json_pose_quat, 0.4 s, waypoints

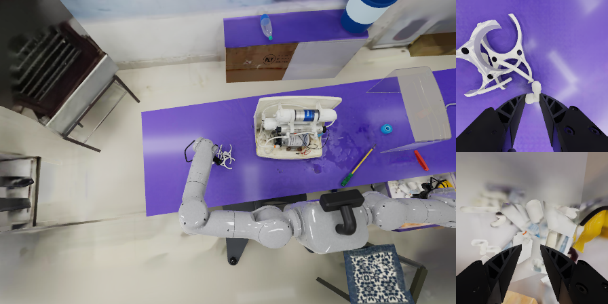R -32 -798 81, 1 -30 -95, -2 -95 30, 35. L 350 424 205, 0 1 -100, -75 66 1, 31. Camera 116 353 1381, 22 -3 -98, -14 -99 0
{"right": {"position": [-0.032, -0.798, 0.081], "rotation": [0.153, 0.988, -0.009, 0.008], "gripper": 0.035}, "left": {"position": [0.350, 0.424, 0.205], "rotation": [0.000, -0.411, 0.912, 0.005], "gripper": 0.031}}

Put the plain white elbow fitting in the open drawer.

{"right": {"position": [-0.030, -0.797, 0.191], "rotation": [0.155, 0.988, -0.001, 0.002], "gripper": 0.036}, "left": {"position": [0.353, 0.423, 0.253], "rotation": [0.004, -0.412, 0.911, 0.001], "gripper": 0.024}}
